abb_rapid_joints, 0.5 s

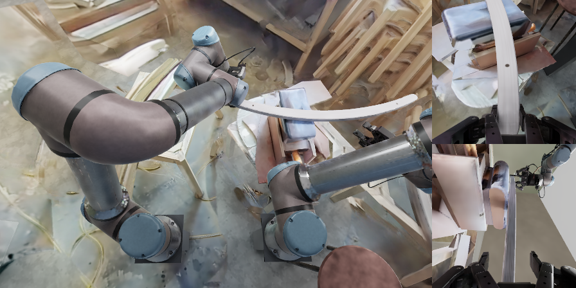R joints 7 -47 99 -50 -35 -95, 395 -556 187, 75 66 3, -6 3 100, 68. L joints 57 -70 106 -129 -111 -103, 509 -54 216, -13 -33 -93, -94 34 1, 35. Camera -34 14 1018, 41 1 -91, -1 -100 -1
T_ROB_R: MoveAbsJ [7.0,-46.8,99.0,-49.5,-34.9,-95.1], vmax, fine, tool0;
T_ROB_R: g_MoveTo 67.7;
T_ROB_L: MoveAbsJ [57.4,-70.5,105.6,-128.9,-111.0,-102.9], vmax, fine, tool0;
T_ROB_L: g_MoveTo 35.1;

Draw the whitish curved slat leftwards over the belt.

T_ROB_L: MoveAbsJ [60.1,-72.0,107.3,-128.2,-110.8,-100.0], vmax, fine, tool0;
T_ROB_L: g_MoveTo 0.0;
